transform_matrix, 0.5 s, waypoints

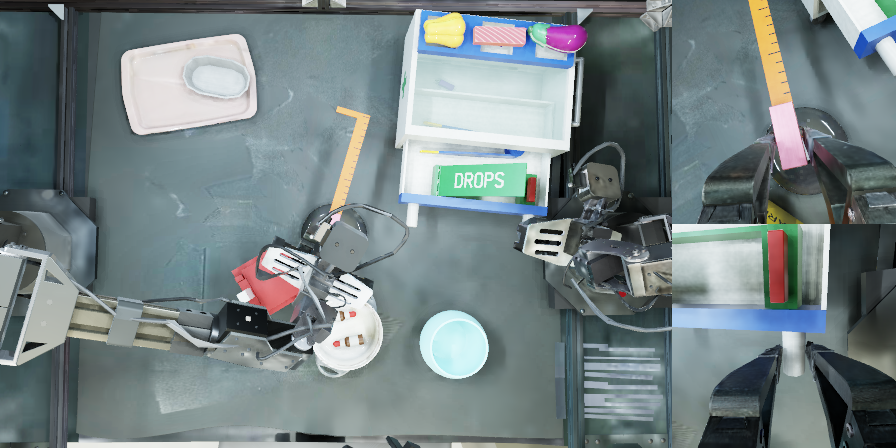R 37 -326 78, 29 19 -94, -8 -97 -23, 17. L 32 -12 113, 67 -22 -71, -42 -90 -13, 17. Camera 1 -1 861, 6 -3 -100, 0 -100 3
right matrix: 0.952 -0.085 0.295 0.037 -0.146 -0.970 0.192 -0.326 0.270 -0.226 -0.936 0.078; gripper: 0.017
left matrix: 0.608 -0.424 0.672 0.032 -0.386 -0.897 -0.216 -0.012 0.694 -0.128 -0.709 0.113; gripper: 0.017

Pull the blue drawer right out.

right matrix: 0.948 -0.087 0.305 -0.027 -0.150 -0.970 0.190 -0.320 0.279 -0.226 -0.933 0.077; gripper: 0.000
left matrix: 0.630 -0.360 0.688 0.103 -0.355 -0.922 -0.158 -0.015 0.691 -0.145 -0.708 0.073; gripper: 0.000
